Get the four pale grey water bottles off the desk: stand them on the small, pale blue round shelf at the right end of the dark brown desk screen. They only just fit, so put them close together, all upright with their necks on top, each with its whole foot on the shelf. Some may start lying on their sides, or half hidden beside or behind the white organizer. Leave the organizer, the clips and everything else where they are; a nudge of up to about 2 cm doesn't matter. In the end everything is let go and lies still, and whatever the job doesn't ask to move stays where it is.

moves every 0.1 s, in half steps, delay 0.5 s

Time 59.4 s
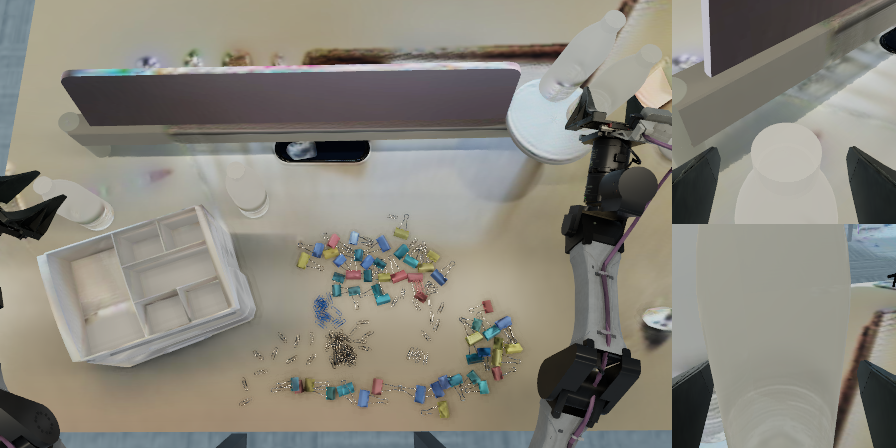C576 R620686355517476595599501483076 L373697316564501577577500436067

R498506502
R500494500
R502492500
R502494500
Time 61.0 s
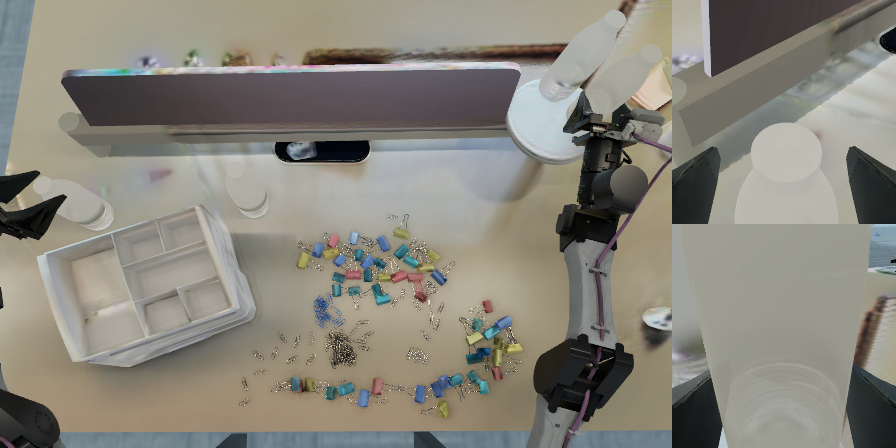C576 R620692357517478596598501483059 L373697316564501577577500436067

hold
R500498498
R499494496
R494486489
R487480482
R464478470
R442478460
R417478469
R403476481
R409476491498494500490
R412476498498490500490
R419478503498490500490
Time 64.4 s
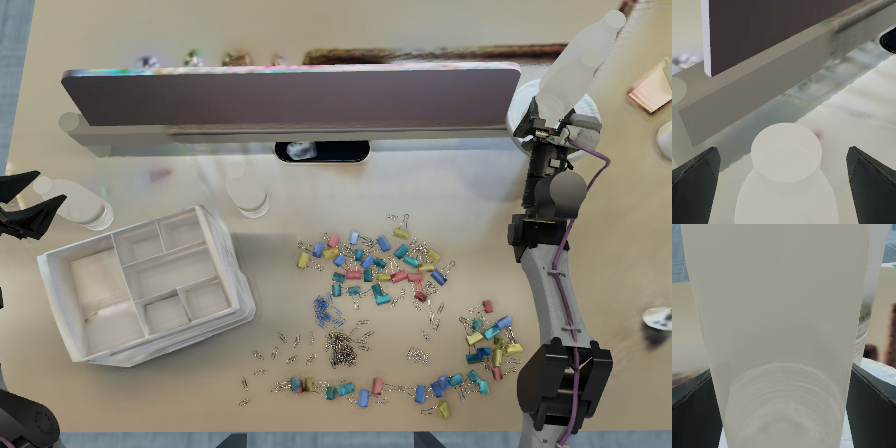C576 R597692354520479596598499479059 L373697316564501577577500436067

R508494499
R508494499
R508496499
R508496499
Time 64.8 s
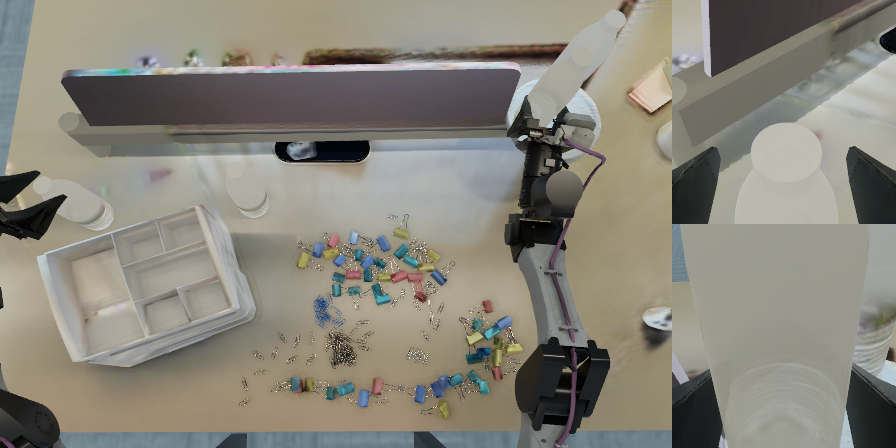C576 R594692355517479596599500483059 L373697316564501577577500436067

R508496499
R508496499
R508496499
R506496499500502500514 L500500500500500500460
R506496499500502500511 L500500500500500500460
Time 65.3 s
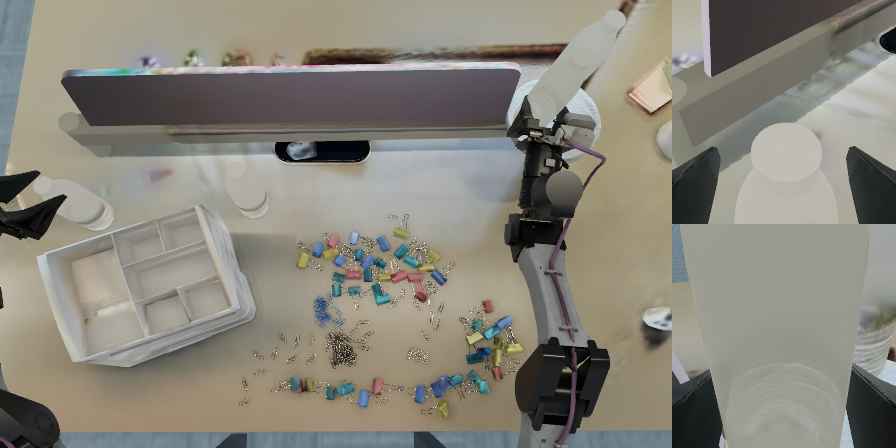C576 R594692355517479596599500483059 L373697316564501577577500436067

R504496499500502500509 L500500500500500500476
R504498499 L500500500500498500484
R504498497 L500500500500500500484
R504498499 L500500500500500500484
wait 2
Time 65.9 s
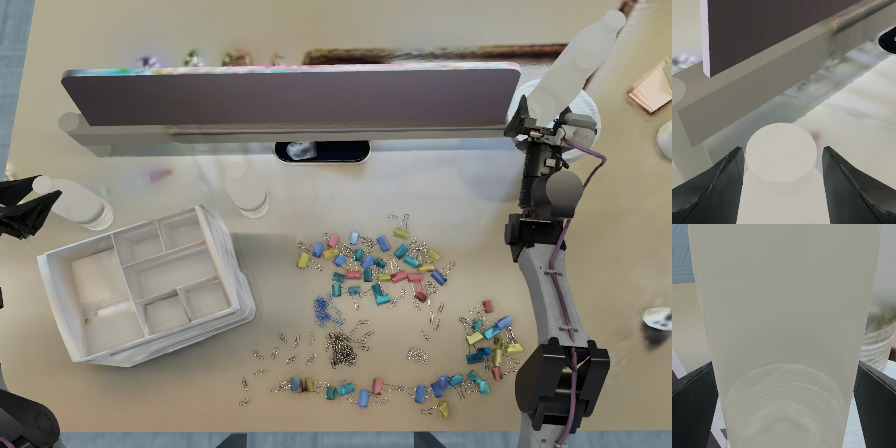C576 R594692355517478596599501483070 L373697315564501576576500436041

R502496491
R499496486
R495496464 L500488498
R492492445 L501476496
R488470427 L504448489
R484448415 L505418483
R485448430 L507412480
R479460431 L509384474505502503490
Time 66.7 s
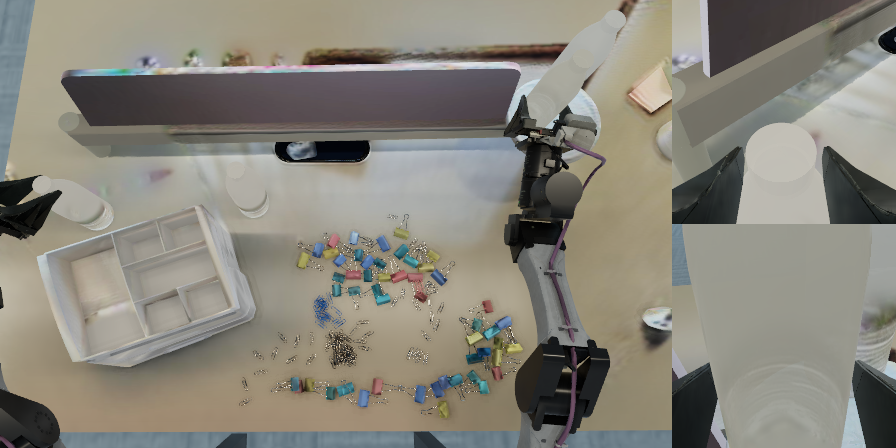C576 R594693354517478596599501483070 L373697315564501576576500436041

R474478426 L511356470509502506490
R481490442 L511358472516502509490
R488484466 L510360478525504516490
R491482465 L512346475525504516490
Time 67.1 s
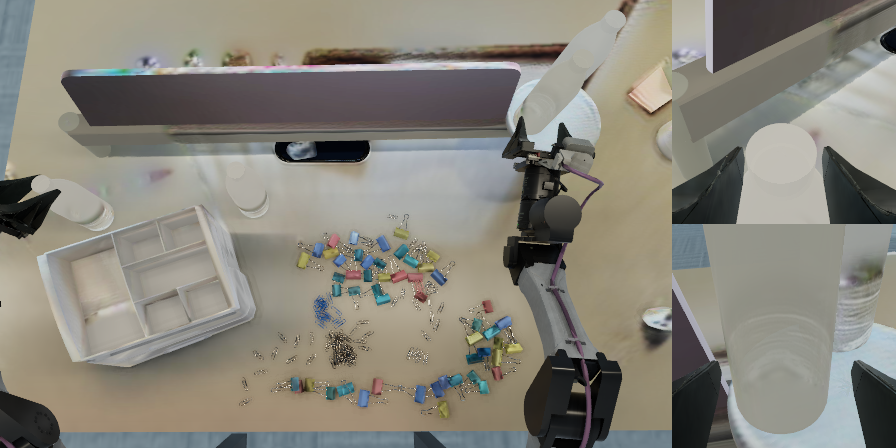C576 R593693344517479596599501483070 L373697316563503577577496437041

R494486469 L512352475525504516490
R495484474 L512360475525504516490
R481476465499496496500 L519340470525504516490
R481480465499496496500 L519346470525504516490
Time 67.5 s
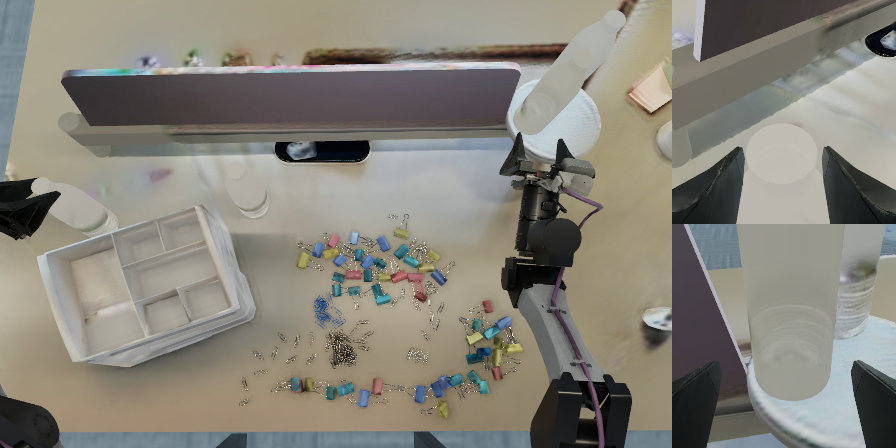C576 R589690336516479596599501484070 L374696315563506577577487438041

R483478473501496496500 L517350472527504515490
R488480482 L513358473527504515490
R476484468497492494500 L519340470525504516490
R476486468497492494500 L519348470523504514490
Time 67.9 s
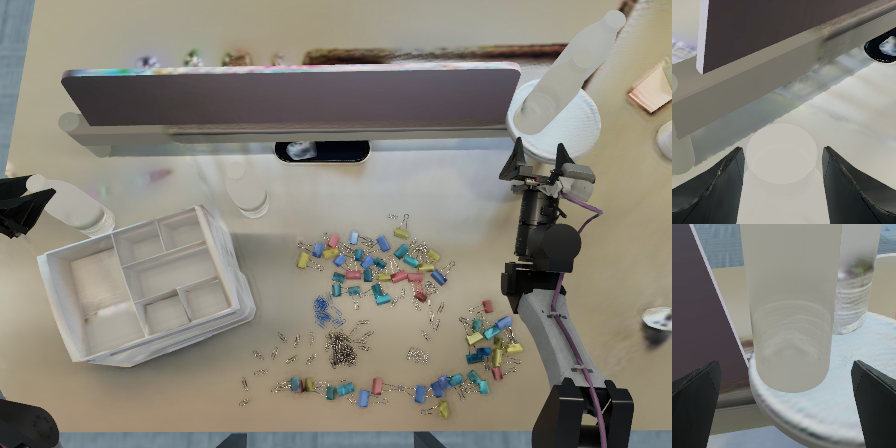C576 R589690333516479596599501483070 L374693315563506577577487438041

R479482473499492496500 L517354470525504516490
R476482472499492496500 L518352468525504516490
R479492475497494496500 L518364468523504514490
R464488472495486495500 L539346468528508517490
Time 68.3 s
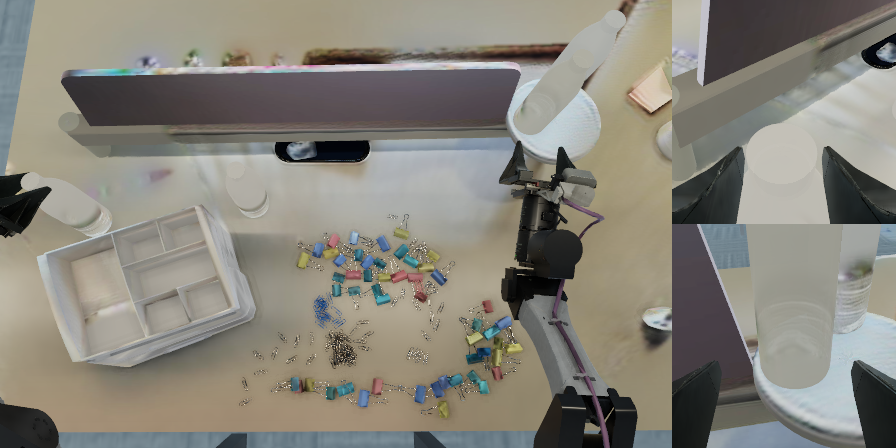C576 R588689330516479597599501484070 L374688314563505577577488438041

R467486476497486494500 L539352468528508517490
R474488478497488494500 L535358469528508517490
R481494483497492496500 L531366468528506517490
R467496478493486495500 L547352469528508517490
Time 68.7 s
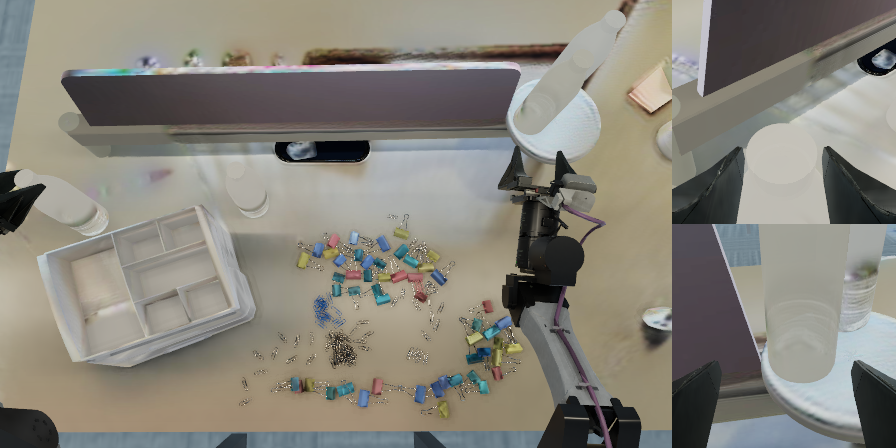C576 R586687328514479597599501486070 L374684314563505577577488438041

R469496477493488495500 L545358467527508515490
R474492478497490494500 L541362468527508515490
R467486476497486494500 L547352467530510517490
R474494478495488495500 L538360466527508515490
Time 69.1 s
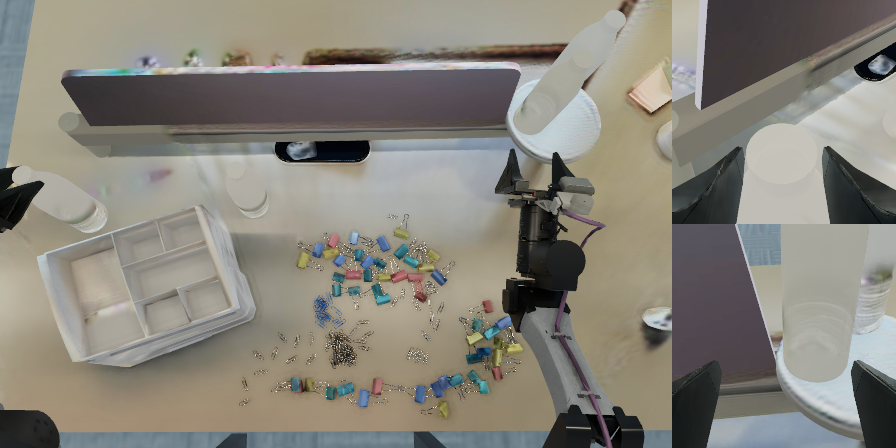C576 R584685326509479597600500491070 L376680314564505577577490437041

R478496480495490497500 L535366467525506516490
R467492476495486495500 L555360467527510515490
R469496477495488495500 L551364466529508515490
R474496480497490496500 L544366465530508517490
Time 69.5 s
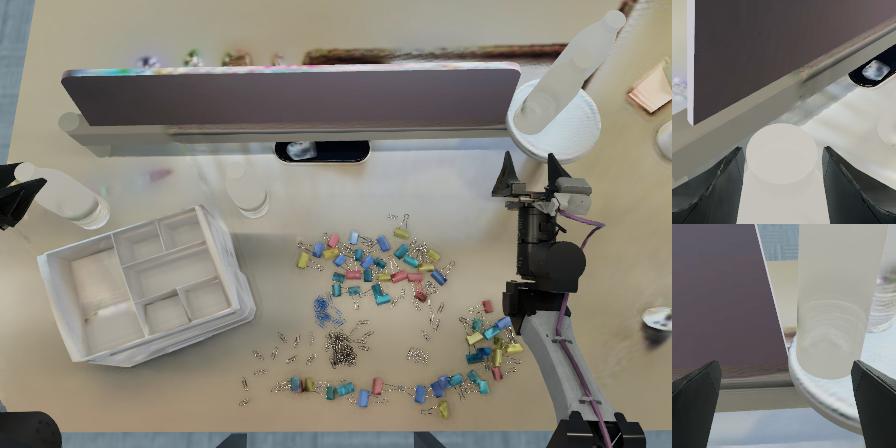C576 R581685326506481598600499494070 L379678314565504576576491436041

R467492476495486495500 L558356463530510517490
R473498477493488495500 L548368463527508513490
R460490471495482495500 L565358466532510516490
R467490474497486494500 L557362465529508515490
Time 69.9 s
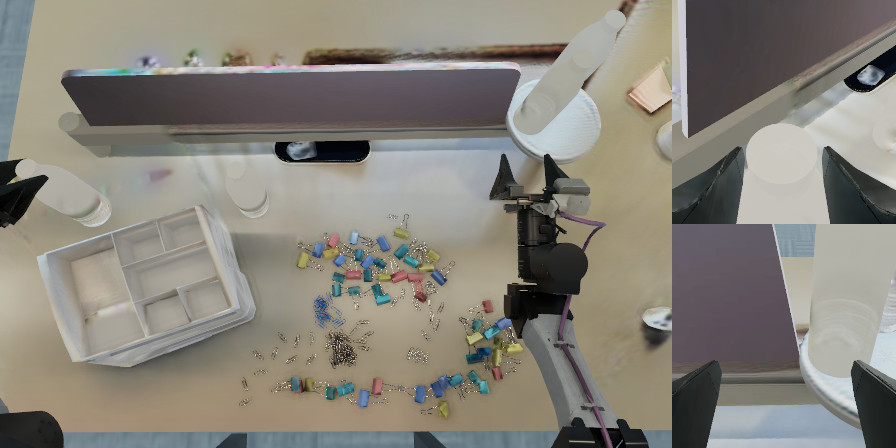C576 R579684324501483598600499499070 L381675315566503575575493434041

R474496478497490496500 L544368461527506513490
R478502482495492497500 L533370461527504513490
R469502473493486495500 L548358463531506515490
R471500475493486495500 L544360461531504515490
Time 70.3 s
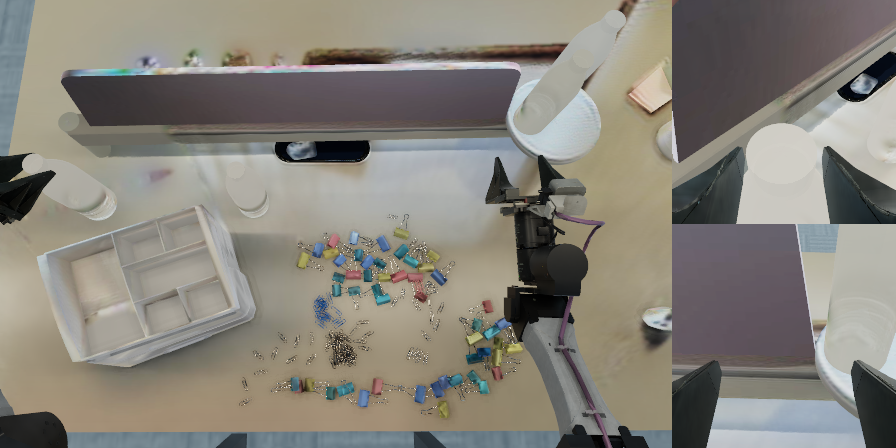C576 R576683323496484599600498504070 L386671315568502573573496432041

R475494476497490496500 L542364462529504515490
R466490472497486494500 L556354461533506514490
R471496475495488495500 L545360459531504515490
R476498478497490494500 L537366459531504513490
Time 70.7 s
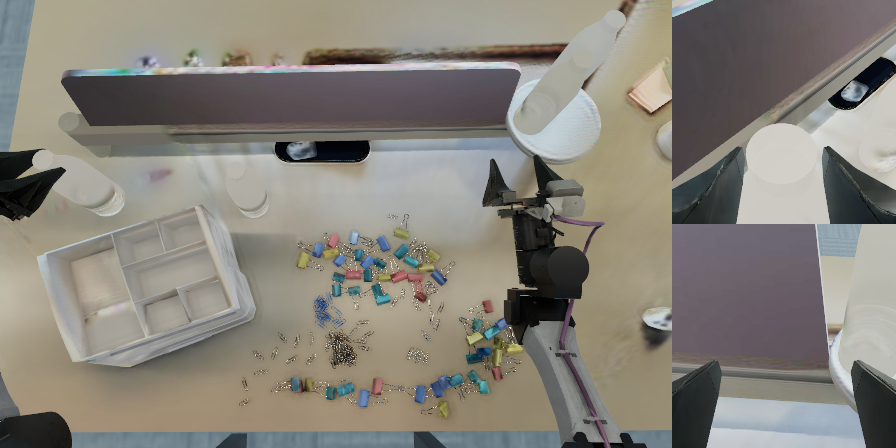C576 R573682322492484598600497507070 L391669316571502571571498429041

R469496473495486495500 L551354458533504512490
R473500475495488495500 L543360459531504513490
R475496476497490496500 L539366458529502513490
R480496477497490496500 L535368457529502513490
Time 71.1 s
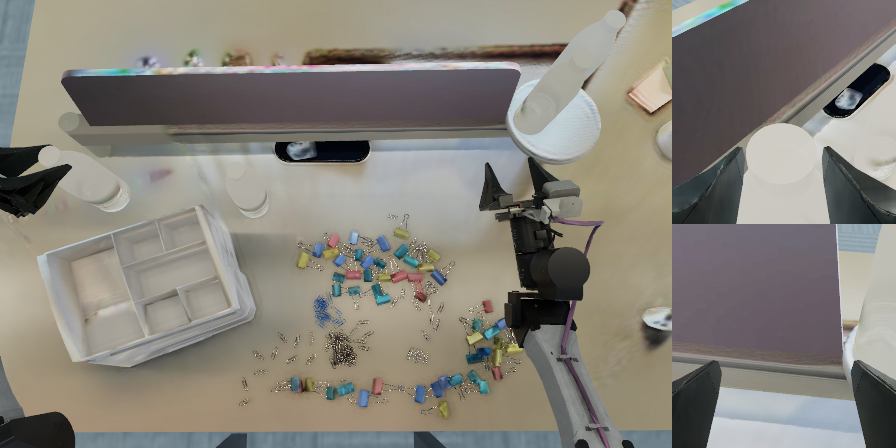C576 R570681320487487598599497513070 L396665316573500569569501427041

R468498471495484495500 L549362456533502512490
R471500473495486495500 L543364457533502512490
R477498476497490496500 L539368456530502511490
R468496471495486495500 L552358454532504510490
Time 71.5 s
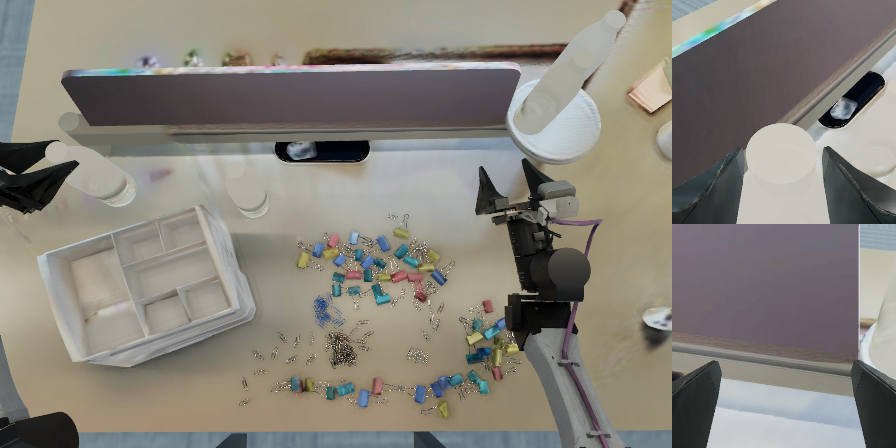C576 R568681319483488598598497517070 L400662316574499567567503426041

R473502473495488495500 L541362456532502510490
R477500476497490496500 L534364455532500510490
R468496469497486494500 L548354452534502510490
R473500473495488495500 L540360454532500510490
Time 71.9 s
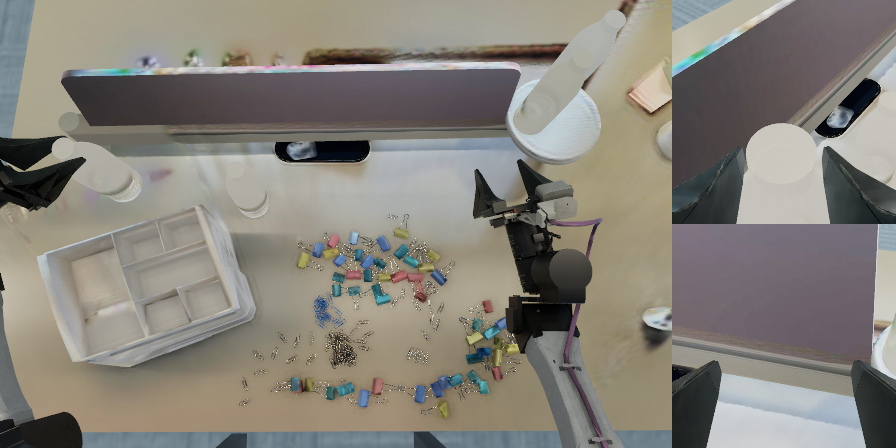C576 R565680318478489597598496522070 L404660316576498565565505425041

R477500474497490494500 L534364453532498510490
R481500477499492496500 L530368454532498510490
R470500469495486495500 L546362451534500510490
R472502471495486495500 L540366452532500508490
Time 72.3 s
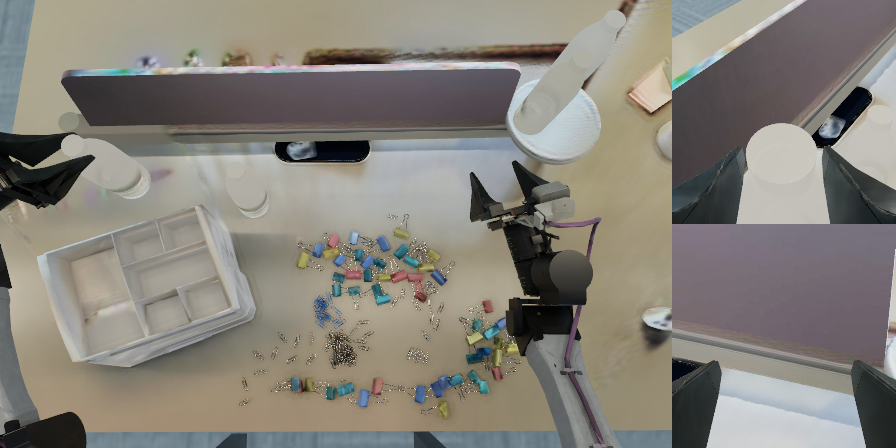C576 R563679317474490596597496525070 L408657316577497564564506423041

R477498474497488496500 L536366451532500508490
R484500479499492496500 L523368449532498508490
R473502473497488494500 L539356446536500508490
R474502472497488494500 L537360446534498508490
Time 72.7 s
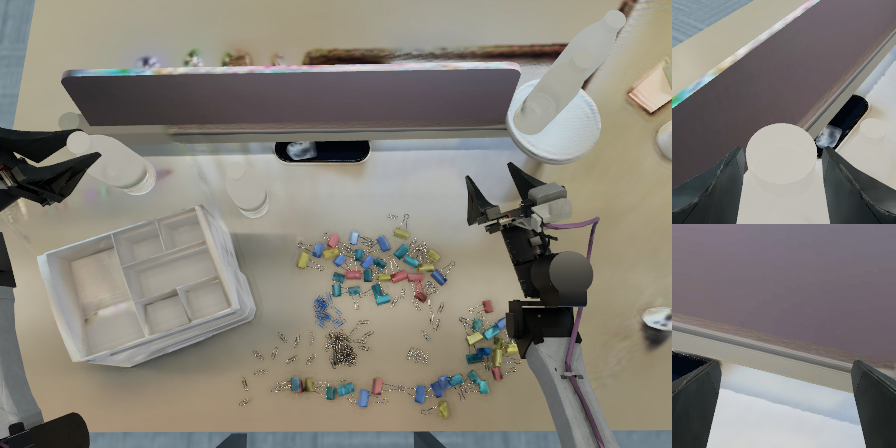C576 R561678315471491595596496529070 L412654316578496562562508422041

R479500473497490496500 L533364447532498508490
R486502478497494496500 L525370447532498508490
R474502470495488495500 L538360444534500508490
R476504472495488495500 L535364447534498508490
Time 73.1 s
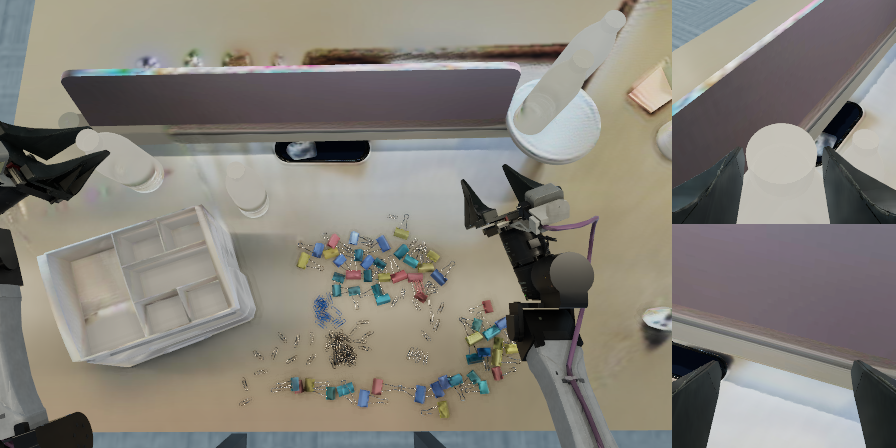C576 R559678314467492594594496533070 L415653317579495561561508421041

R479498473499490496500 L531366447534498508490
R481498477499492496500 L527372446532498506490
R469500467495486495500 L542364441532500506490
R472502469495486495500 L538366442534500506490
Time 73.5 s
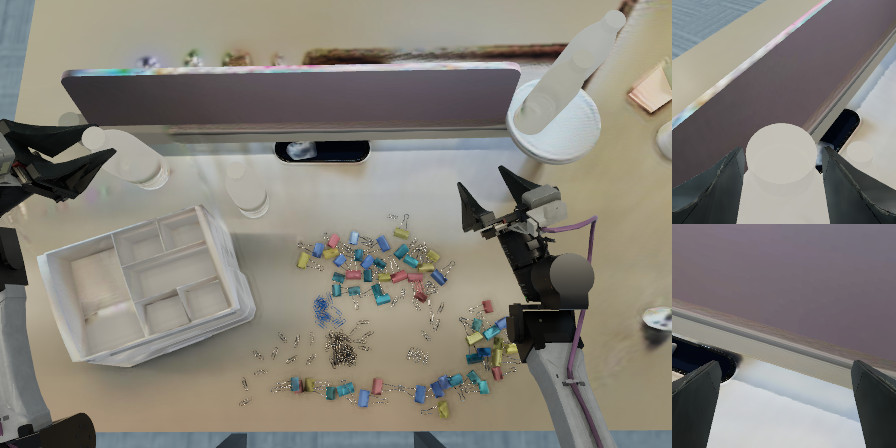C576 R557677313464493593593496536070 L419650316580494559560510420041

R476496472499488496500 L534368443534498506490
R471494467499486496500 L547364438533500504490
R474498470497488496500 L536370440531498504490
R464496462497482494500 L555362437533502504490
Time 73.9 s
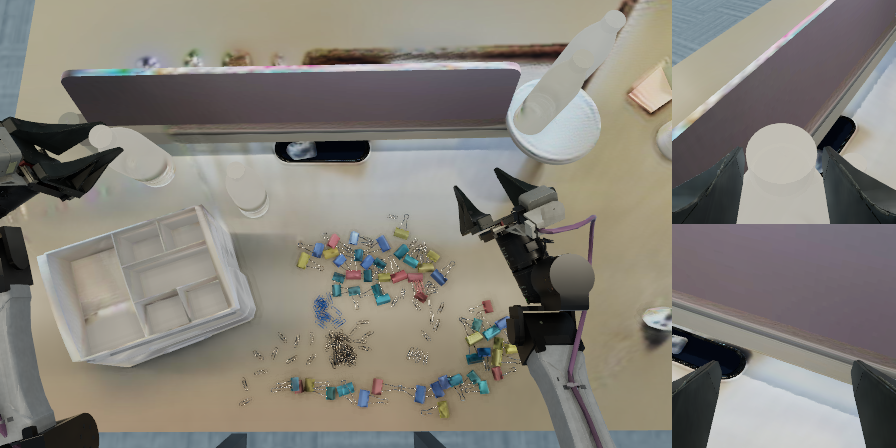C576 R555677311460495592592496539070 L422648316581493558558511419041

R471498467497484494500 L544368439533500504490
R479498473499488494500 L528374442531498504490
R481500477499492496500 L518378444531496502490
R469496467497486494500 L537374434531500502490
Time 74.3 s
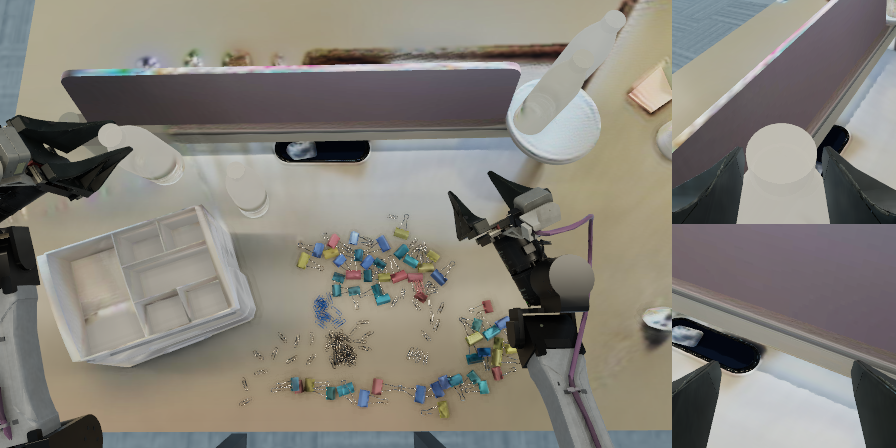C576 R552676309456496590590496544070 L428645315583492556556513418041

R472496469497486496500 L533376435531500502490
R464488460499480496500 L557374426529506503490
R473488466501484496500 L544380431529502503490
R464486460499480494500 L555380425529506501490
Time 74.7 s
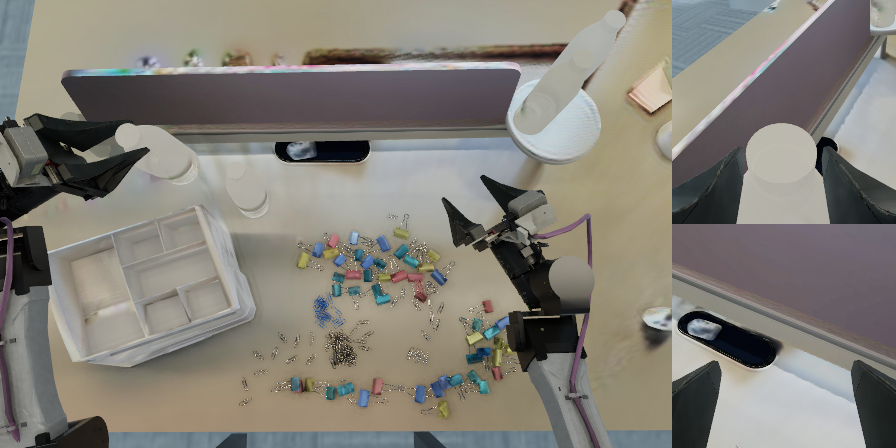C576 R549676307451498587587496549070 L434643314585491552553514416041

R469490465499484494500 L538384430529502501490
R474486470501488496500 L528388434527500501490
R469480465501484496500 L539404428523504502490
R461478454499478496500 L557416422519510503490
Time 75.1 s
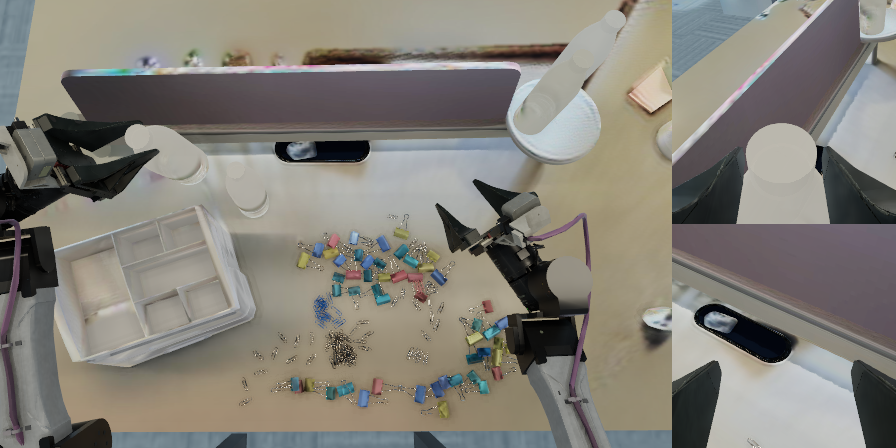C576 R546676305447500585584496553070 L439641312586491549550514415041

R452474448501472496500 L577424412517516503490
R459470455505476495500 L564422419519514503490
R459468455505476495500 L557432414517516503490
R456468451503476495500 L553442413515516503490
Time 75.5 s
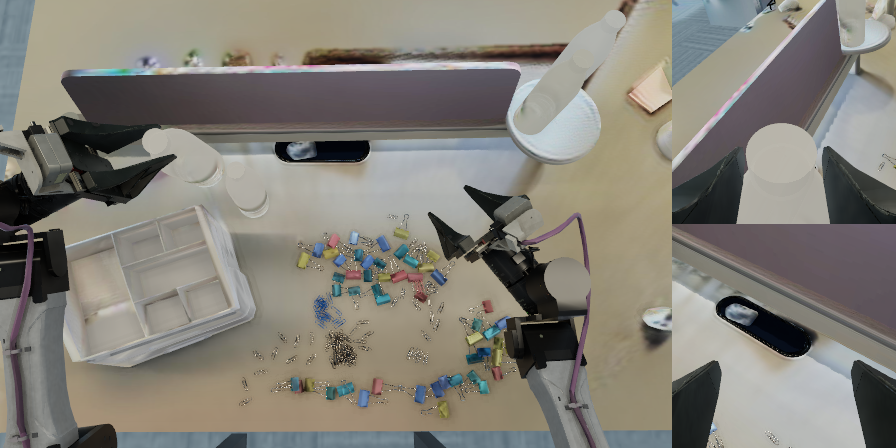C576 R543676302442503581581497558070 L446637309589489545546516413041

R449466446503472495500 L558450408511520506490
R459466453506476497500 L546442418515516505490
R461466452506476497500 L553446415517518505490
R460472448504474497500 L553452413517518503490
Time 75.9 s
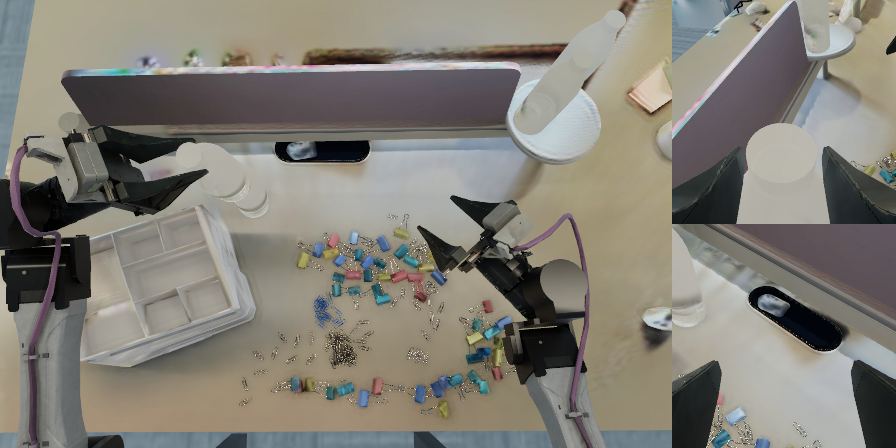C576 R537676297434506575575498566070 L457638304592491537538513408041

R453470444501472496500 L558460410513522504490
R460470450504476497500 L546452418514518501490
R462466450507476497500 L548452422516518501490
R461468446506474497500 L550454421514518501490
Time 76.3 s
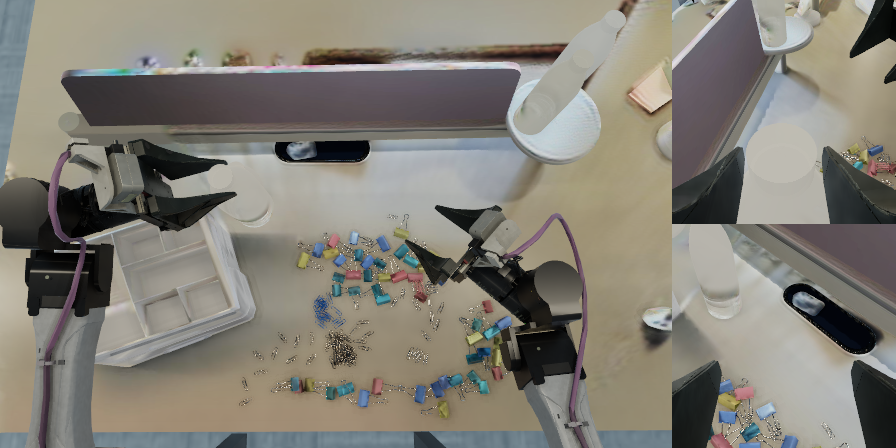C576 R531674292426508567567499574070 L466642298596495529529506405041

R456470441504470497500 L560454420514520501490
R464470450506476499500 L547448426516516499490
R468472451506476499500 L542444431518514499490
R471474453504478499500 L535444437516512499490
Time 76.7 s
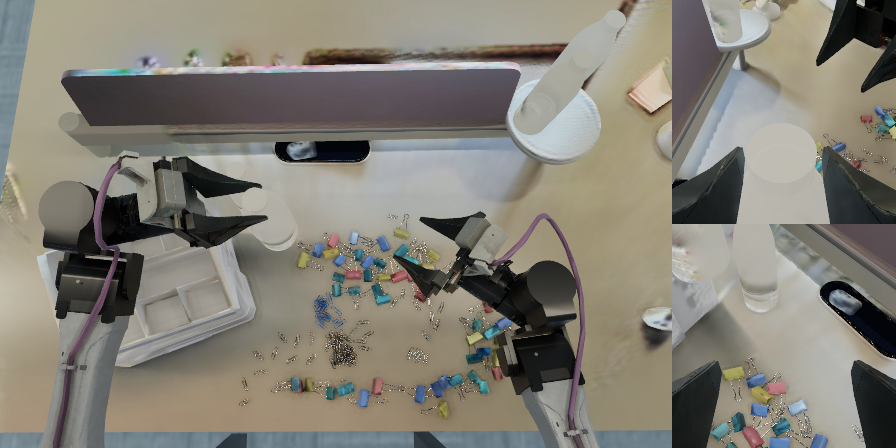C576 R526673286420510559559501581070 L476647291598497519519501402041

R471474453506480499500 L532442441516510499490
R475474456506482499500 L529438446518510497490
R480474459506484499500 L523436451520508496490
R483476464506486499500 L515436459519506494490
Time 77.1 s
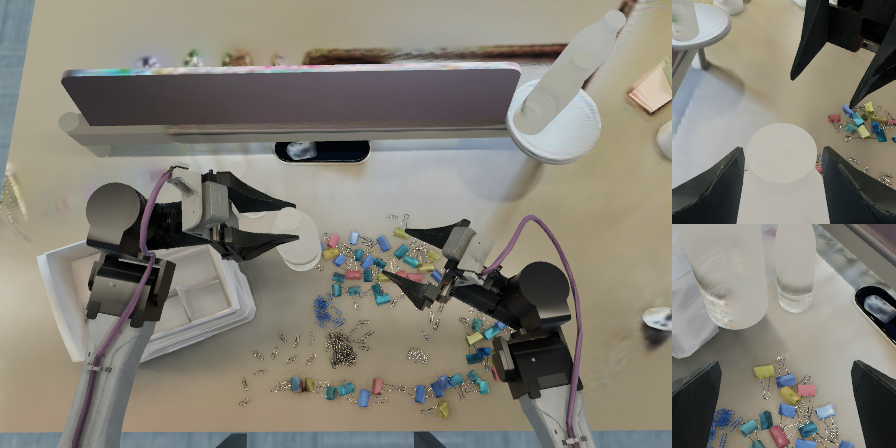C576 R520672281414512549550502587070 L487651286599500510510496401041

R486478468506486499500 L509438464519504494490
R486478470506488501500 L508438464517504495490
R489478472506488501500 L508444466515504495490
R487480472506490501500 L510444466515504495490
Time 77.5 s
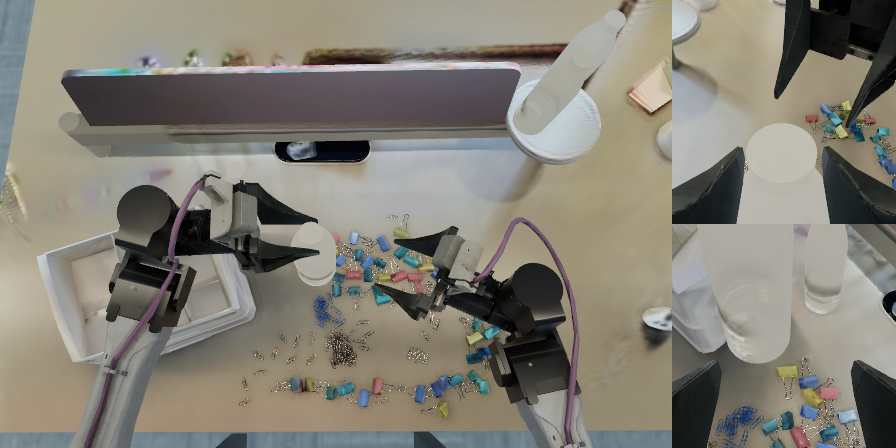C576 R517671277411513543544504590070 L493653282600501505505493400041

R489478472506490499500 L510446468515502495490
R489480474506490499500 L505446471515502495490
R494478477506492501500 L499446474515500495490
R494480479506494501500 L494446477515500495490
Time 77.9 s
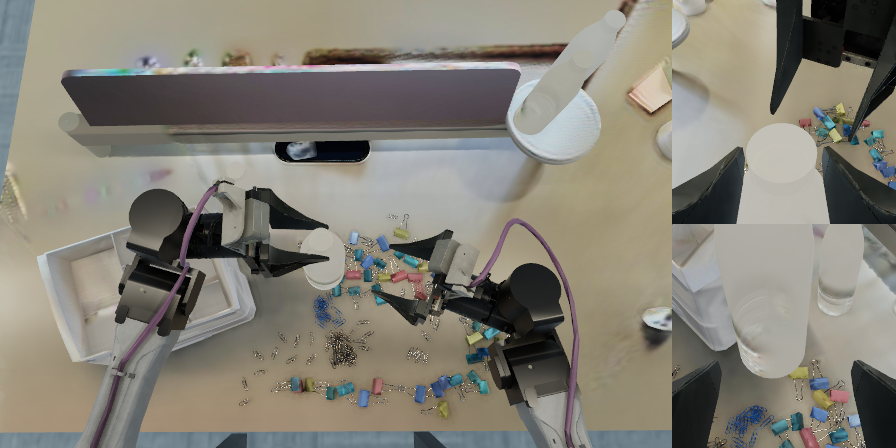C576 R515670274409513539540504592070 L496653280600501502502494400041

R494482481506494501500 L492446479515500495490
R496482480506494501500 L492446477515500495490
R496482480506494501500 L492446477515500495490
R497486484504496499500 L492446479513500495490
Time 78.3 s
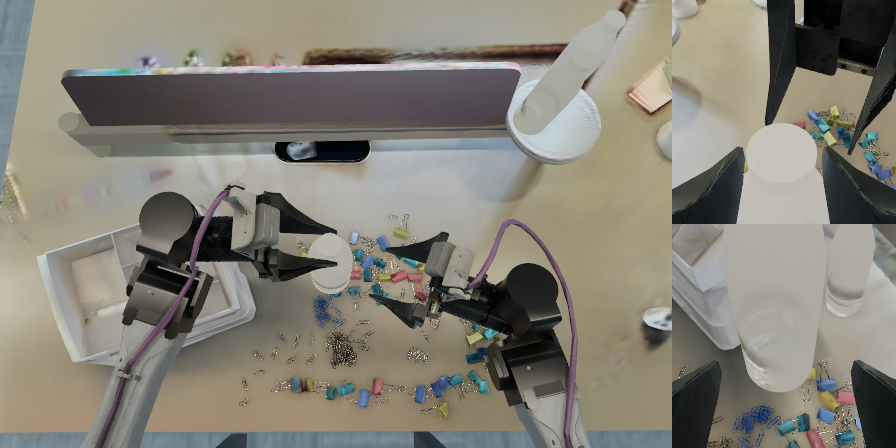C576 R514670273408513537537504593070 L499653278600501500500494400041

R496494491 L492450479513500495490
R497502496 L492454481512500498490
L495466485510500498490
L497482494
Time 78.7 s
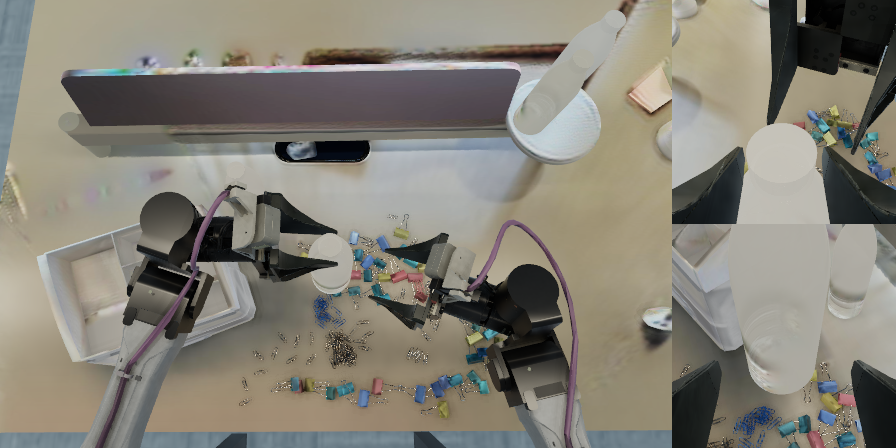C576 R514669272407513536536503593070 L499653278600501500500495400041

hold
L501508506
L501510506
L501510506
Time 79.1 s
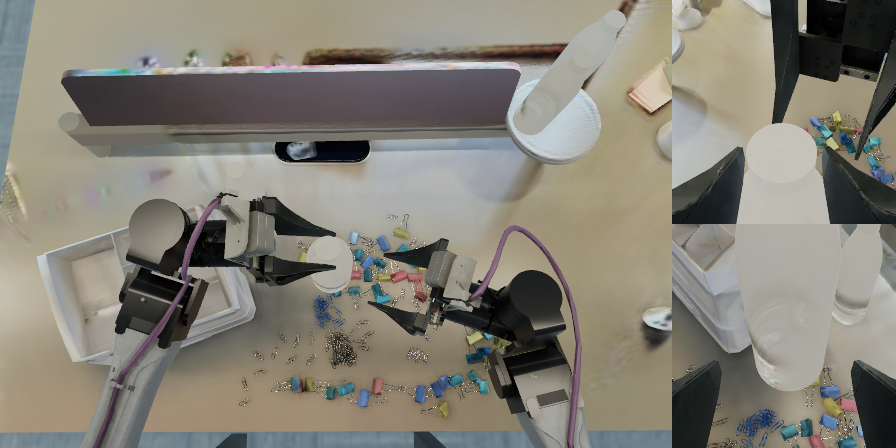C576 R513667270407512534535502594070 L499648276600500500500499400041

L501510506
L501510506
L501510506
L501510506
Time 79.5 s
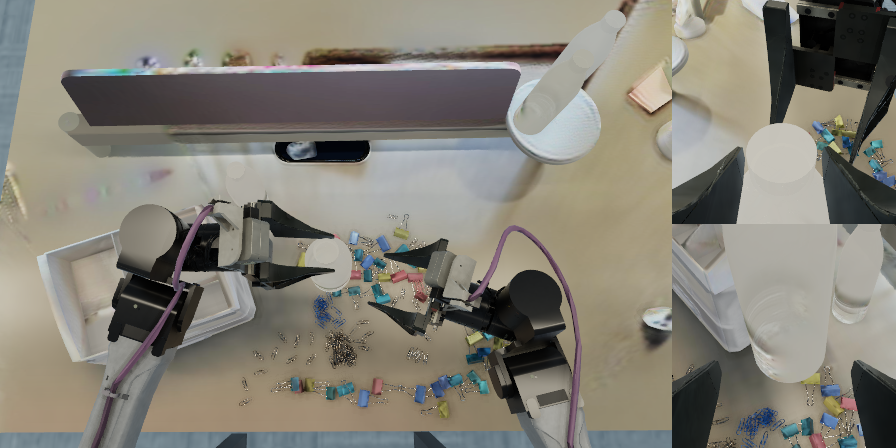C576 R513668270407512534535502594070 L498645274600499500500502400041

L501510506
L501510506
R491496506500500498515 L503510506
R483492509501500494515 L503510506
R459486520501502486509 L501510506
R445494533500504480500 L501508504
R454506537501504484500 L500506502
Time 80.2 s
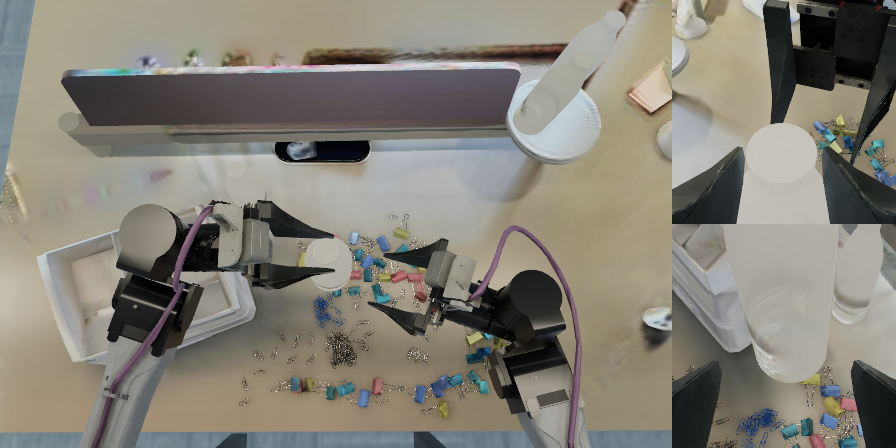C576 R513667270407512534535502594070 L498645274600499500500502400041

R463518541504506487500
R470524538500508492500
R468526534499506494500
R471528530497506494500
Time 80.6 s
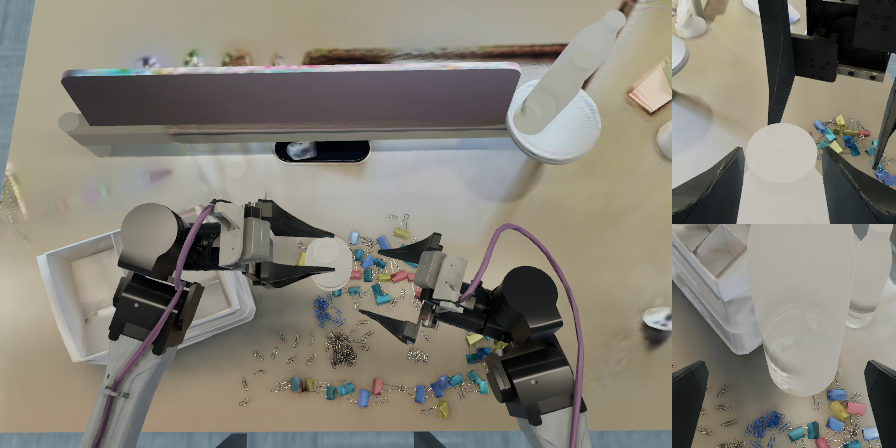C576 R509663269407516532533502594084 L498646275600499500500502400041

R477526529497506494500
R482526524495504495500
R484526523495504497500
R484526521
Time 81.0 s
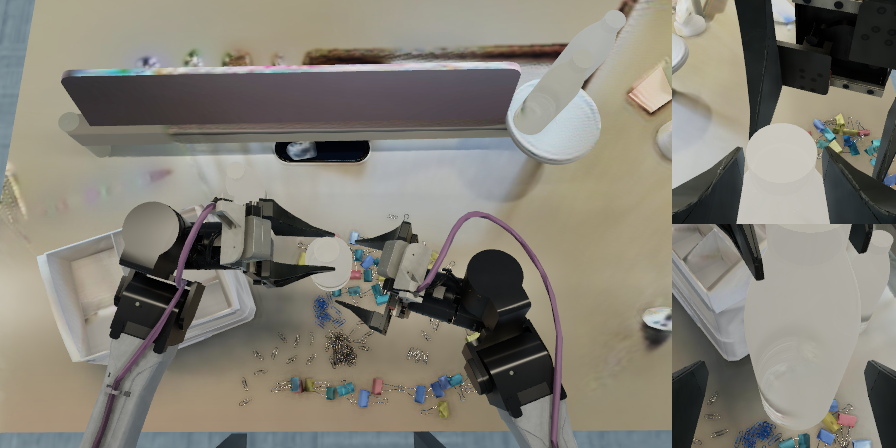C576 R501661272408521532533497594084 L499646275600499500500501400041

R482528522495504497500
R482524522
R488522521
R493524520496504499500
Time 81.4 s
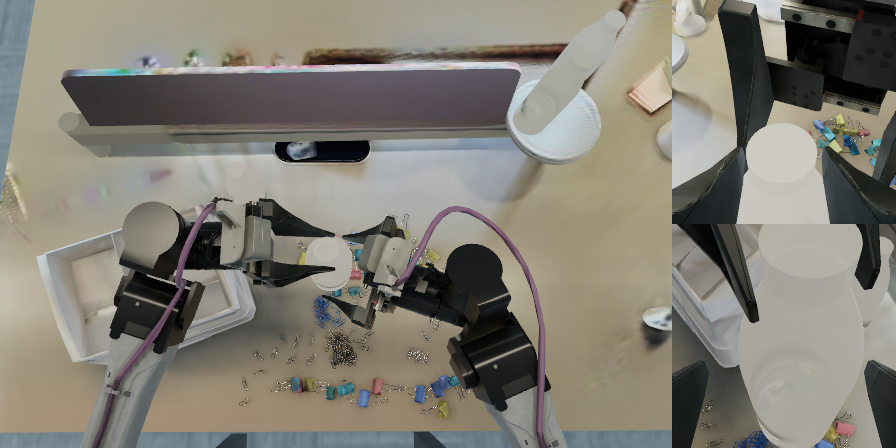C576 R497662274408522533533497594084 L499646275600499500500501400041

R497524517496504499500
R497524517496504499500
R497524515
R497524515
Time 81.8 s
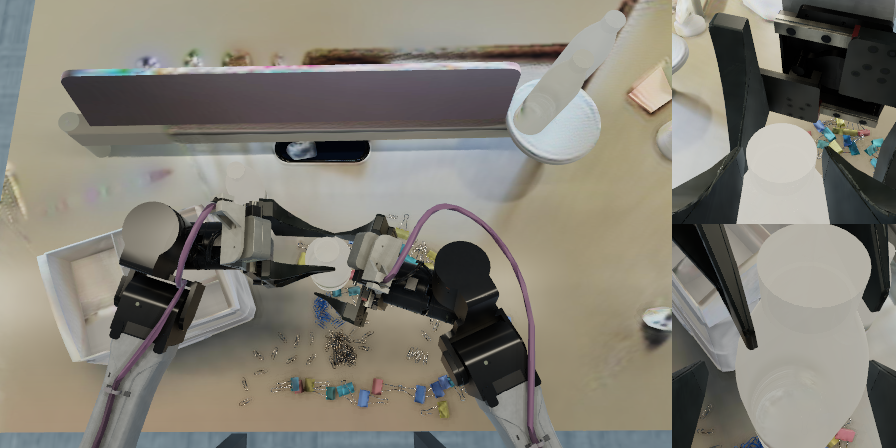C576 R495662275408522533533496594084 L499646275600499500500501400041

R498524513494502499500
R498520509494502499500
R499512504
R500506500
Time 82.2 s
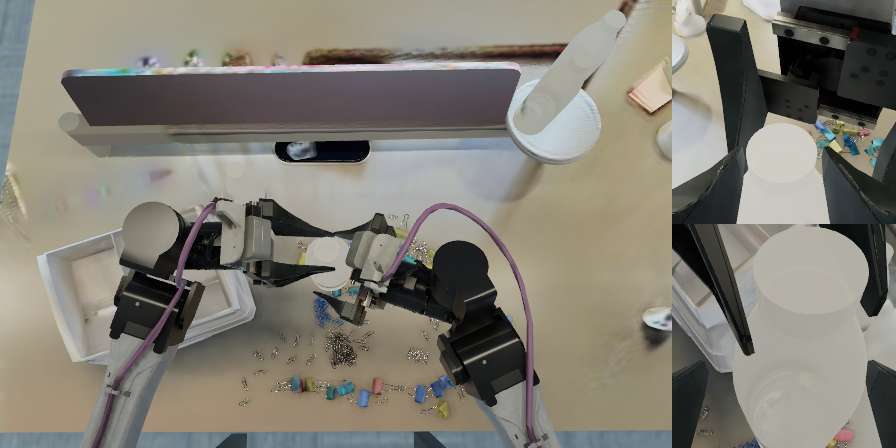C576 R495662275409522534534496594084 L499646275600499500500501400041

hold
R502504498
R502504498
R502504498
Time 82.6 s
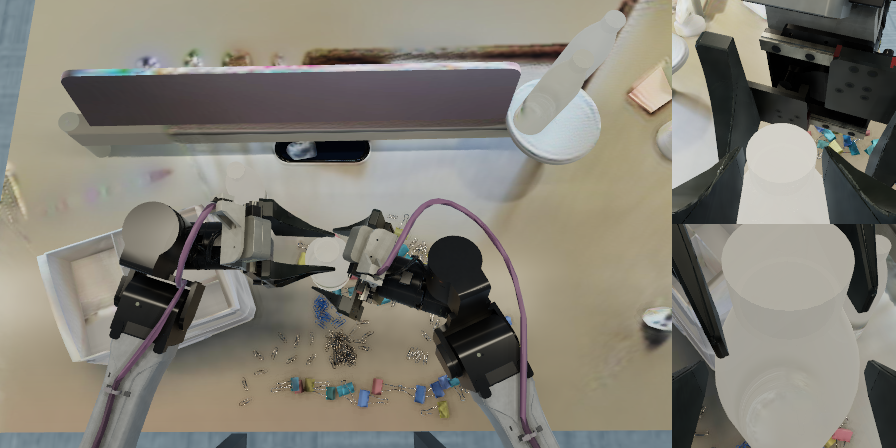C576 R494665277409523534535497594084 L499646275600499500500501400041

R502504498
hold
hold
hold
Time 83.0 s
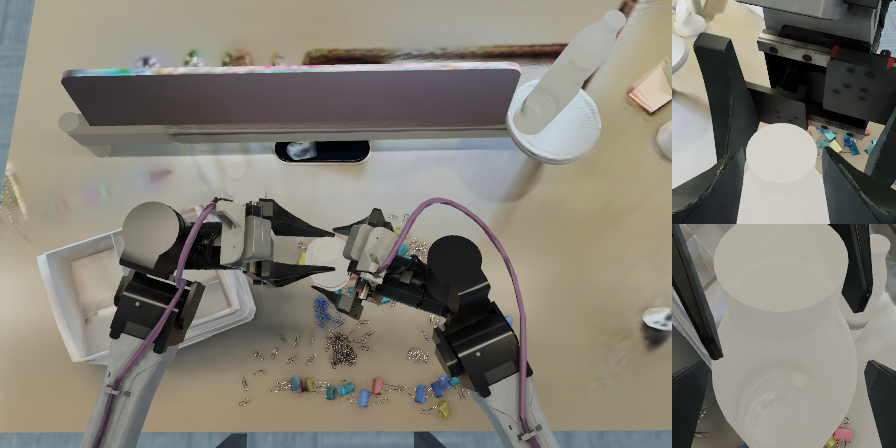C576 R494665277409523535535497594084 L499646275600499500500501400041

hold
hold
hold
R500498498500498500460
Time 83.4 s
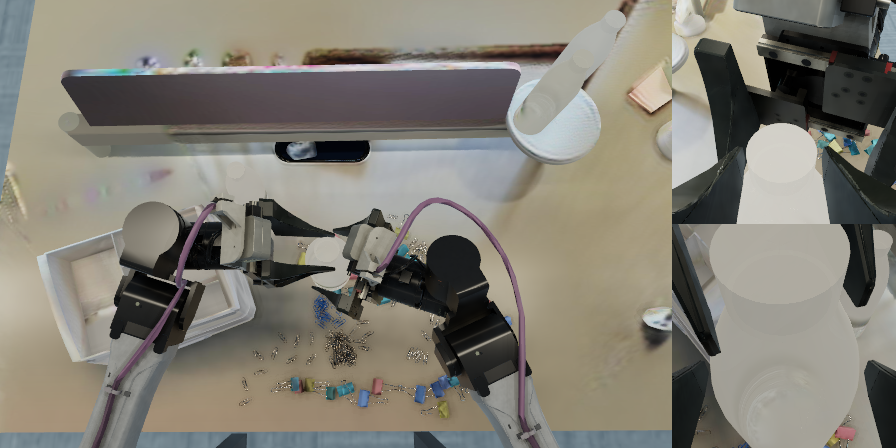C576 R494666277409524535535498594084 L499646275600499500500501400041

R500498498500498500460
R500496500502498500472
R500496498502498500475
R500496498502498500475
R500496498500498500475
hold
R500496498
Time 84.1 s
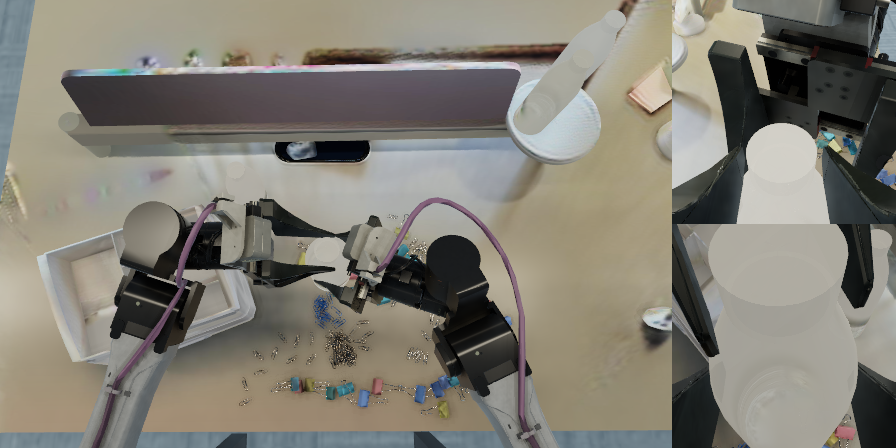C576 R494666277409524535535498594065 L499646275600499500500501400041

R500494498
R498494498
R498494500
R498494500
R498494500
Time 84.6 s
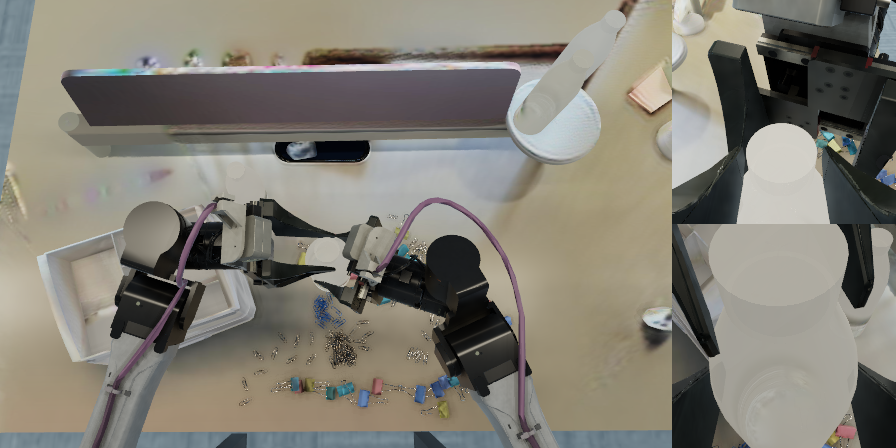C576 R494666277409524535535498594065 L499647275600500500500501400041

R498496500
R498496498
R498496498
R498496498
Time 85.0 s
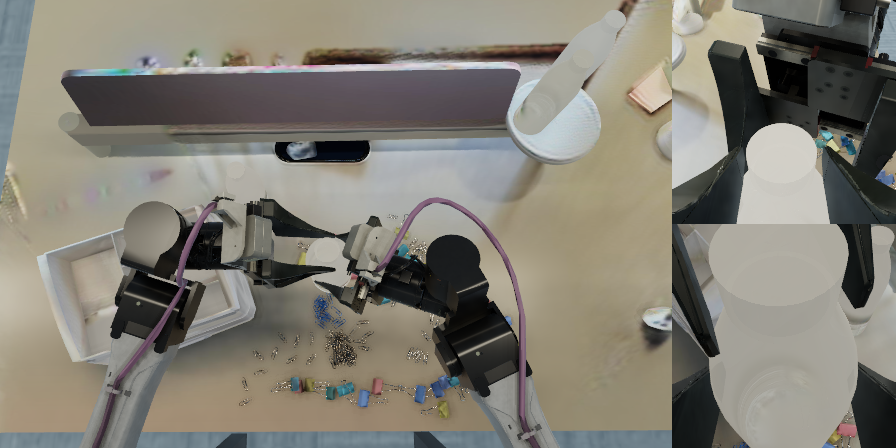C576 R494666277409525534535499594065 L499647275600500500500500400041

R498496500
R498496500
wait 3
L500498500500500500540
L500498500500500500540
R502494500 L500500498498500500535
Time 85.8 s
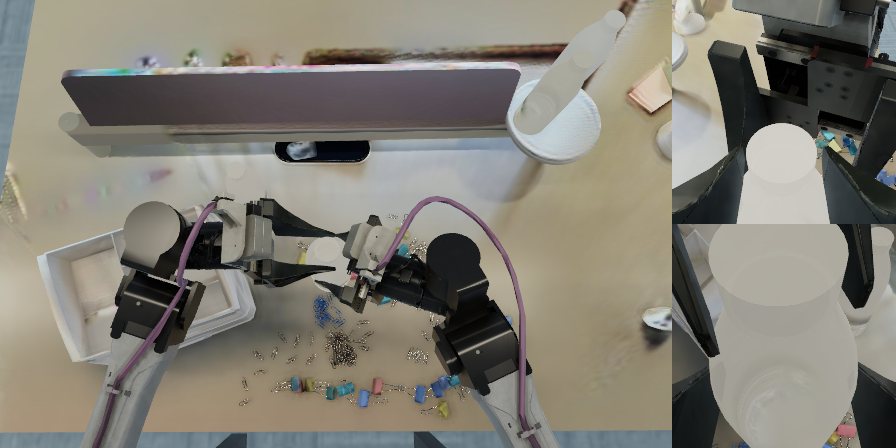C576 R494666277409525534535499594065 L499647275600499500500500400041

R504486499504504501490 L500502498496500501509
R506482497506504501490 L500502498494500501505
R506482497506504501490
R506484497506504501490
R506484497504504501490
